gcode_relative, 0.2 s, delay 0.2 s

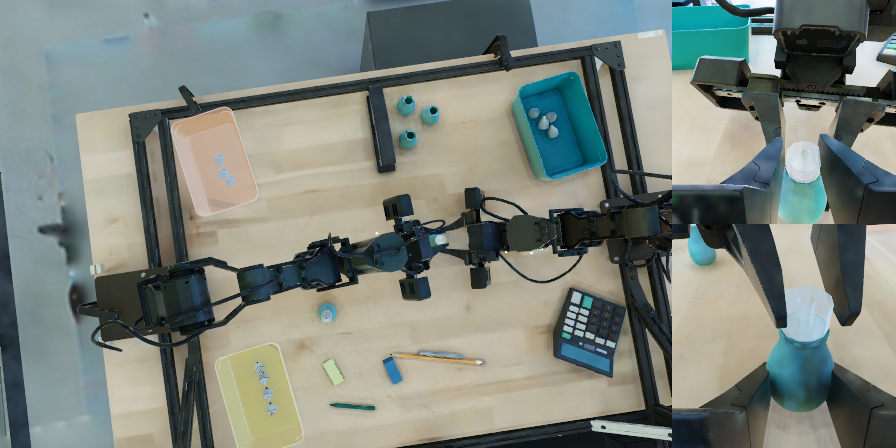R 33 -70 35, 9 89 -44, 100 -10 0, 28. L 33 -60 85, 6 -91 -41, -100 -5 -2, 19. Camera 34 131 1009, 6 -1 -100, -15 -99 0

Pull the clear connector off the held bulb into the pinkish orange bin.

T1 G91 G1 X0.1 Y0.8 Z2.3 A0.3 B0.0 C0.0 S15.4
T2 G91 G1 X0.3 Y-0.5 Z2.7 A0.2 B0.0 C0.0 S6.1
